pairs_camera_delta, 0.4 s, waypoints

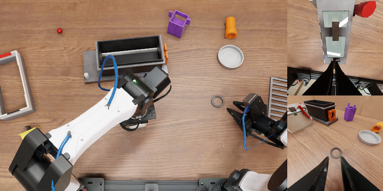R 299 40 867, -61 -44 65, 72 -66 22, 29. L -20 69 807, -1 32 95, 98 -19 7, 5. Camera 895, 1 -31 -95

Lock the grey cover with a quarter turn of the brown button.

R: position x=+0 y=+0 z=+0 grip=+1 | L: position x=-1 y=+0 z=+0 rotation rx=+0.0 ry=-1.0 rz=-2.9 grip=+30
